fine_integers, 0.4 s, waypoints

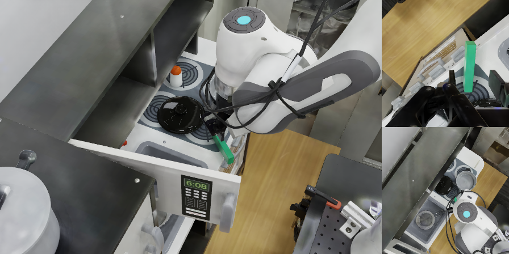R 410 -69 164, 1 -4 -100, 64 77 -3, 47. Camera 225 531 1034, 25 -53 -81, -90 -43 0
40987,-6882,16382,10624,29317,-571,4650

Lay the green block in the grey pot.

42725,-7515,14722,10868,29439,42,4621
